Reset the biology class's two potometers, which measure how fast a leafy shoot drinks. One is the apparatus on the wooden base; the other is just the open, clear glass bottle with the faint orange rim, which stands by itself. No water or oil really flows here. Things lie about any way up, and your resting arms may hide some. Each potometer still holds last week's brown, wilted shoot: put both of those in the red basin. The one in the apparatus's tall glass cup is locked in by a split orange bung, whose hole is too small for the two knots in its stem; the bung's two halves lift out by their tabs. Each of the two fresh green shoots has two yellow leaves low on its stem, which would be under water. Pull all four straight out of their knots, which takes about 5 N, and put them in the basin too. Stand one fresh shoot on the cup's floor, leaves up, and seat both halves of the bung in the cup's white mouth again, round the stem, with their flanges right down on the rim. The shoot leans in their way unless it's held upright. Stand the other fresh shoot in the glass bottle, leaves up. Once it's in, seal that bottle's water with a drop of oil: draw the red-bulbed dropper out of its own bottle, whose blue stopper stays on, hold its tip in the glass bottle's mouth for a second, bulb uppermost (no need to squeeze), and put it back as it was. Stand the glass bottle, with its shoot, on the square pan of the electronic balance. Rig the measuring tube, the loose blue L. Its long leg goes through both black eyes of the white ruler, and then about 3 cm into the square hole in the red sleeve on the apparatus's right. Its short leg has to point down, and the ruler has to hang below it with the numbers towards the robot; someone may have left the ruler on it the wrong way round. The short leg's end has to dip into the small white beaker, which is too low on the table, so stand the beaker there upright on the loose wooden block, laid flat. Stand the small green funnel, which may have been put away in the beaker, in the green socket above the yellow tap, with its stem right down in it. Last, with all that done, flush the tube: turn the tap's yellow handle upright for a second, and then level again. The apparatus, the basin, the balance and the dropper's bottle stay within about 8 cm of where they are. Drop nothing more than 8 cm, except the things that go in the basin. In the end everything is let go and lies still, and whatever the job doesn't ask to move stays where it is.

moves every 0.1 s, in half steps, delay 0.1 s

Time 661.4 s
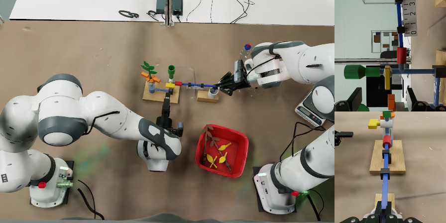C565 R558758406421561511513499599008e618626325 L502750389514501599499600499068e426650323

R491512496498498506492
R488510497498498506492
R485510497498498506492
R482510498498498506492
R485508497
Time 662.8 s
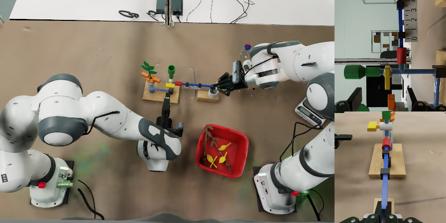C565 R555760406419557511512499599008e616627328 L502750389514501599499600499068e426650323

R499504494
R500504496
R503504495
R503504495
R503504495500498500520 L505502525501498498462
R503504495500498500520 L511504553501498498462
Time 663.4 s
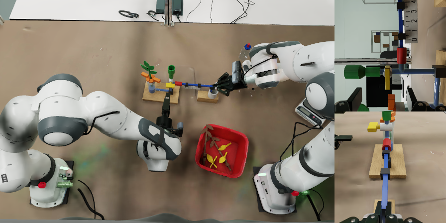C565 R555760406419557510512499599008e616627328 L502750389514501599499600499066e426650324

R503504495500498500519 L515506576501498498466
R507506497498500499510 L518510590501498498475
R509506497 L518514583500498500484
R509508497 L519516567499498502494
R532492494 L517518540
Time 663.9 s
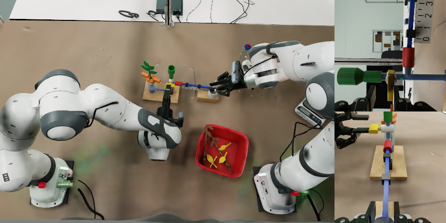C565 R554759406418556510511499599028e616627328 L502748402513500599501600500030e425650327

R553476491 L519518519
R572454487 L517516506
R584434480 L517516504
R568440475 L517516504
R548430469 L517516504
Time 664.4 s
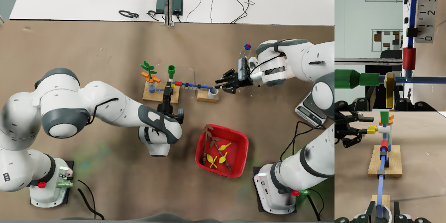C565 R562755408418556511511498599028e620626325 L502749405513500599501600500031e425651329

R531430467 L517514504
R522432466494500498500 L514514504
R519440470495500497500 L514514504
R519450470495500497500 L514514504
R520462472493502496500 L514514504
